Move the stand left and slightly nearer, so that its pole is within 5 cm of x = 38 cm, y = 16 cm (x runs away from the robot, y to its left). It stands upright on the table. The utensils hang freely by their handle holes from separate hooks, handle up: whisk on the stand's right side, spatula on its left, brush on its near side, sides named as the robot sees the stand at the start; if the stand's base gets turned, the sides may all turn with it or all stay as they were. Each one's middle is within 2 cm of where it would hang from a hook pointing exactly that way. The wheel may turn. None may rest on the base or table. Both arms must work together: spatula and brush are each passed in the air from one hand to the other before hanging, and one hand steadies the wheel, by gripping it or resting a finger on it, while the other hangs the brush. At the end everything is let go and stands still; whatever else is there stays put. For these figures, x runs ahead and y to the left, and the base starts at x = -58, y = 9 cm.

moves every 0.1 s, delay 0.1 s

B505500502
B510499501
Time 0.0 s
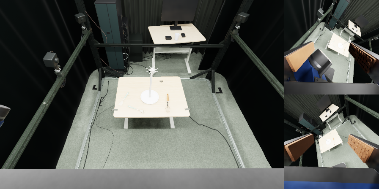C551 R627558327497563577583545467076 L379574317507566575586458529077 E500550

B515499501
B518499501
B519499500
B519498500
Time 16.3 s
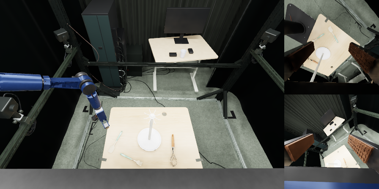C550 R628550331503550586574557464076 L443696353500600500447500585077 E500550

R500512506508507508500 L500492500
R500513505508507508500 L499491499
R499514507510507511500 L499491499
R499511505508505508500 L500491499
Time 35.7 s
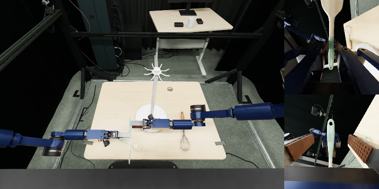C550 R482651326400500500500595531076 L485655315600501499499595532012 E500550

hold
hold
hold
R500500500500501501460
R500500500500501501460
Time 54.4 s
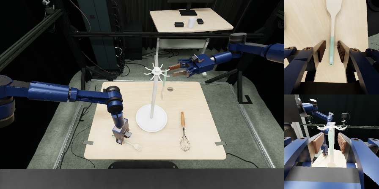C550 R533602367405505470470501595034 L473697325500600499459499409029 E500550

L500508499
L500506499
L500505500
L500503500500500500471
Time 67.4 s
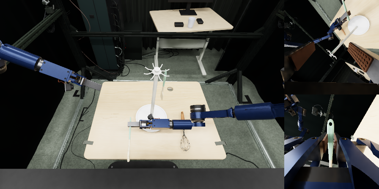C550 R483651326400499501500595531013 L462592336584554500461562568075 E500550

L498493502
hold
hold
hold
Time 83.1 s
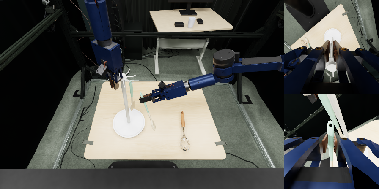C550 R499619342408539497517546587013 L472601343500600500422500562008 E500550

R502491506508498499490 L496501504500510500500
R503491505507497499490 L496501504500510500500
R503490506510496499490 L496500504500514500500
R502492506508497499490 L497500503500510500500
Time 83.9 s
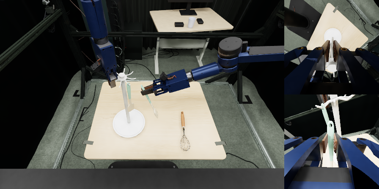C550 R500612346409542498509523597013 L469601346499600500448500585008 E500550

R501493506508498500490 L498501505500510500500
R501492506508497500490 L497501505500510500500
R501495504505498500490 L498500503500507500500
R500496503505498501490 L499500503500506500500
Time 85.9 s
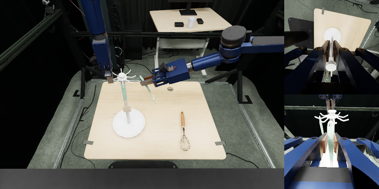C550 R499604352409540501502500600013 L467601351500600500489500599008 E500550

R498502500 L499501503500505500500
R498502500 L500501503500505500500
R498502500 L500500502500505500500
R499502500 L500500502500505500500
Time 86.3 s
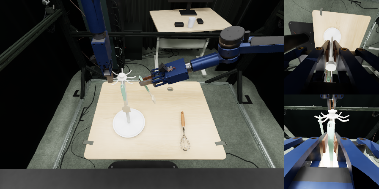C550 R498604352409540501501500600013 L467601352500600500497499600008 E500550

R499501500 L500501502500505500500
L500501501500503500492
L500500500500500500492
hold
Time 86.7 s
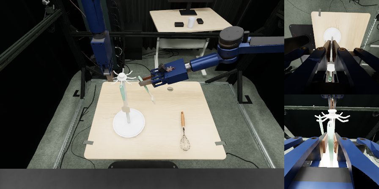C550 R498604352409540501501500600013 L467601353500600501501499600004 E500550

hold
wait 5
R497499502
R493497503
R494499502
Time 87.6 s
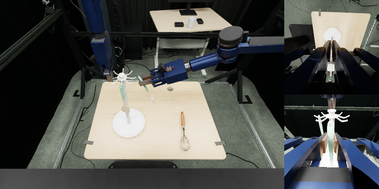C550 R497604353409540501502500600013 L467601353500600501501499600003 E500550

R496501500
R497502500
R498503500
R498502500
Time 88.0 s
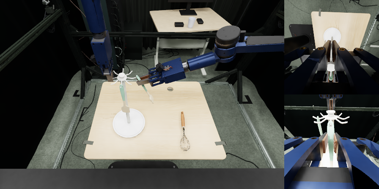C550 R495604353409540501502500600013 L467601353500600501501499600003 E500550

R498502500
R498502500
R498501500
R498501500
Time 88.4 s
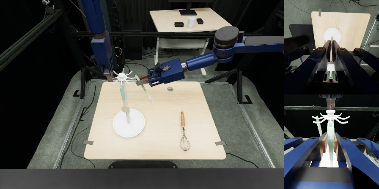C550 R494605353409540501501500600013 L467601353500600501501499600003 E500550

R498502500
R498502499
R498501499
R498501500
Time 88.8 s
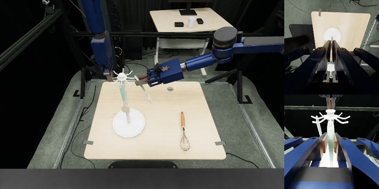C550 R494605353409540501501500600013 L467601353500600501501499600003 E500550

R498502500
hold
hold
hold
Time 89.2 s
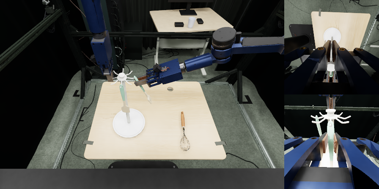C550 R493605353409540501501500600013 L467601353500600501501499600003 E500550

hold
R496501499499500505490
R493502499497500510490
R492504499496500514490
R492504500498500516490
R492505501498501517490
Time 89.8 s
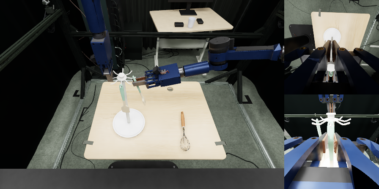C550 R490605353402522500500502600013 L467601353499600501501499600003 E500550

R492505500499500517490
R496504500499500509522
R499503500498501502522
R500501499499500500519
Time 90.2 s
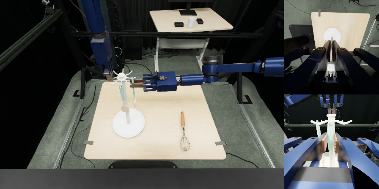C550 R488606353400507500500503600029 L467601353499600501501499600004 E500550

R500501500500500500505
hold
hold
hold
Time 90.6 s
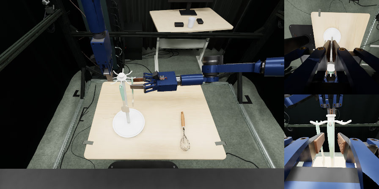C550 R488606353400507500500503600033 L467601353499600501501499600004 E500550

R504498500500500500513
R509496500500500500513
R509496501500500500509
R509498502499502499500
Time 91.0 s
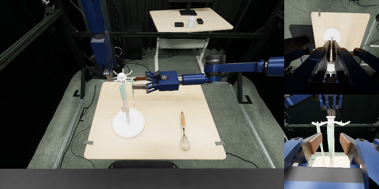C550 R490606353400507500500503600044 L467601353499600501501499600004 E500550

R508498502497504498500
R508498502497505498500
R507499501497504499500
R505499501
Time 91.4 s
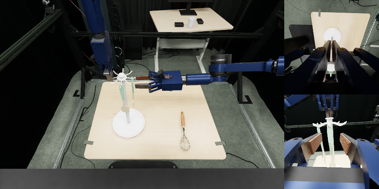C550 R493604354401509505506508600044 L467601353499600501501499600004 E500550

R504500501499502499500
R505500501498504498500
R505500502497504498500
R505500502497503499500
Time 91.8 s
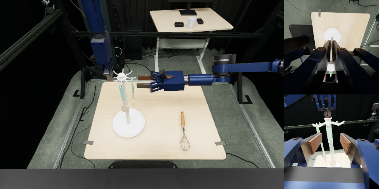C550 R495605354401512509511510599044 L467601353499600501501499600004 E500550

R504500501498503499500
R504500501498503499500
R504500501498502499500
R502500501
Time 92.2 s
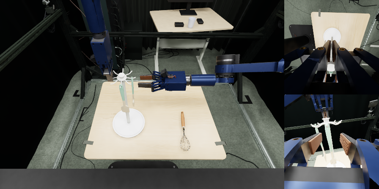C550 R497605355402513513514513598044 L467601353499600501501499600004 E500550

R506497502497505498500
R510495504493510496500
R507496503496507497500
R502498500
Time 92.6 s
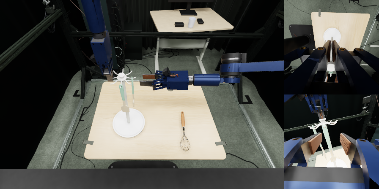C550 R500603356404518521524519595044 L467601353499600501501499600004 E500550

hold
hold
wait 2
R501503504499501500500
R503509515498504499500
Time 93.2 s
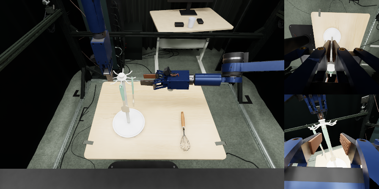C550 R500603356404518521525519595044 L467601353499600501501499600004 E500550

R506517528496509496500
R510526538494513494500
R515534546492516493500
R522543551490518491500
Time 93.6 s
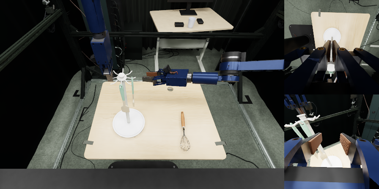C550 R505614373412529537544524586044 L467601353499600501501499600004 E500550

R530551551488520490500
R537557548486522488500
R544564540484523487500
R548567529482522486500
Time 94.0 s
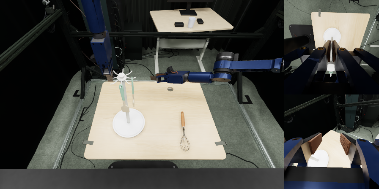C550 R521638394435552555574528561044 L467601353499600501501499600004 E500550

R552568516480522486500
R553567502478522486500
R551563488478520486500
R547557476477518487500
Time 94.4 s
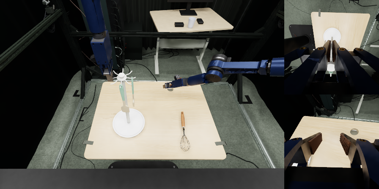C550 R542663397463578551593525529044 L467601353499600501501499600004 E500550

R542549467477516488500
R536540460478514489500
R529532456479512491500
R522524457480510492500
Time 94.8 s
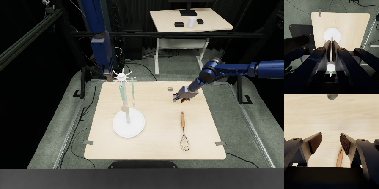C550 R562685379491597523599511496044 L467601353499600501501499600004 E500550

R517517461483508494500
R511511467486506496500
R508507475490504497500
R503504486495502498500
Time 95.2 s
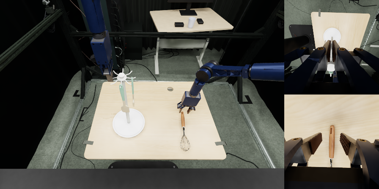C550 R568690365499600502599501486044 L467601353499600501501499600004 E500550

R501502495
hold
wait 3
R499505498500500500495
R497509497500499500495
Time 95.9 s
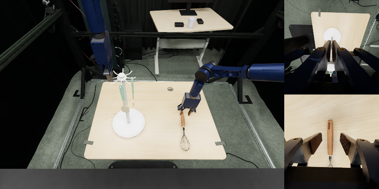C550 R568691363500600501599500486044 L467601353499600501501499600004 E500550

R497512496
R498512497
R499512499
R500513500
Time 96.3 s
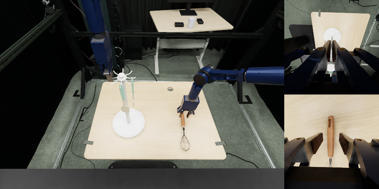C550 R567695362500600501599500486040 L467601353499600501501499600004 E500550

R500511499
R500508499
R500506499
R499505499
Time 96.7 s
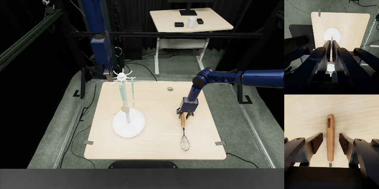C550 R567699362500600501599500486040 L467601353499600501501499600004 E500550

R500503500500500500460 L500501500500500500514
R500501500500500500460 L500501500500500500506
R500500500500499500472
R500500500500499500481
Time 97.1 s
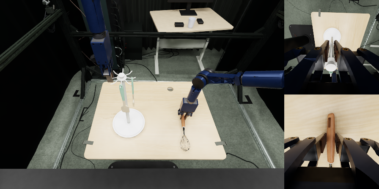C550 R567700362500600500599500486020 L467601353499600501501499600009 E500550

R500501500500500500481
R500501500500500500481
hold
R500498500 L500500504500508500500
R500495500 L500500507500516500500
R500491500 L501501507500515500500
